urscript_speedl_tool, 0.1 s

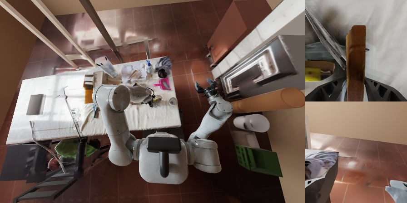R 327 651 303, -22 29 93, 97 -1 23, 79. L -112 856 193, 0 100 0, -88 0 -48, 20. Camera 870, -9 97 22, 100 9 0

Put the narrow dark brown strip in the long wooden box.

speedl(in_tool([0.000, 0.000, 0.000, 0.00, 0.00, 0.00]), a=5) # right
rq_move(0) # right
speedl(in_tool([0.001, 0.001, -0.043, 0.00, 0.00, 0.00]), a=5) # left
rq_move(216) # left
